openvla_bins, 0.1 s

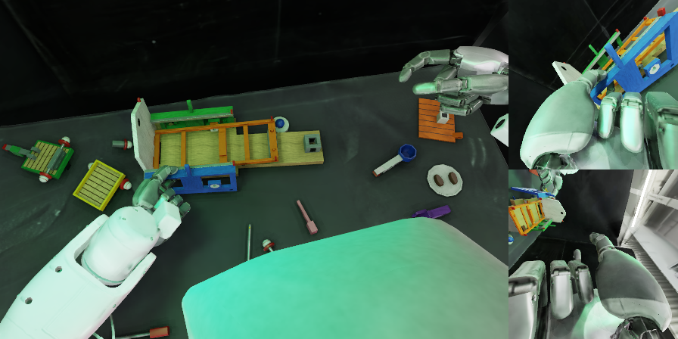R 247 -132 596, -96 27 2, 13 52 -85, 37, tips -49 -71 200, -46 -117 200, -25 -78 97, -5 -81 91, 14 -86 82. L -158 1 764, 45 -79 42, 5 50 87, 7, tips -41 86 191, -42 100 190, -27 76 99, -5 78 94, 13 84 84. Camera 799, 0 -42 -91

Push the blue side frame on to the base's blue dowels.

128 128 128 128 128 128 109 128 128 128 128 128 128 128 128 128 128 128 128 128 128 128 128 127 129 128 128 128 0 128 128 128 128 128 128 128 128 128 128 128 128 128 128 128
